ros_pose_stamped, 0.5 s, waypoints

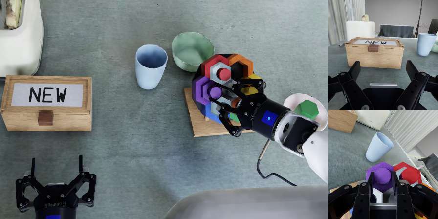R 477 -98 114, 72 61 -33, 66 -46 59, 33. L 351 255 80, 100 -1 -1, -1 -100 5, 88. Camera -24 178 845, 53 -17 -83, -11 -99 13
right_pose: {position: {x: 0.4771, y: -0.0979, z: 0.1139}, orientation: {x: -0.630, y: -0.519, z: -0.578, w: 0.006}}
right_gripper: {position: 0.0333}
left_pose: {position: {x: 0.3512, y: 0.2548, z: 0.0804}, orientation: {x: 0.711, y: 0.014, z: 0.702, w: 0.019}}
left_gripper: {position: 0.0882}

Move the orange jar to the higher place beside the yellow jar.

right_pose: {position: {x: 0.4532, y: -0.1025, z: 0.1362}, orientation: {x: -0.630, y: -0.519, z: -0.578, w: 0.007}}
right_gripper: {position: 0.0323}
